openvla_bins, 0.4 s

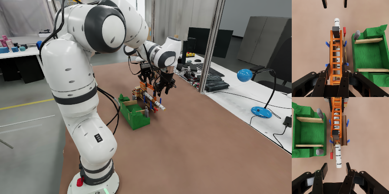R 110 -23 939, -8 75 65, 87 -26 42, 54. L 20 -91 1088, 18 96 21, -89 25 -39, 31. Camera 716, 0 -85 -53

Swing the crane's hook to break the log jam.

128 128 130 128 128 128 158 129 132 129 137 125 132 0
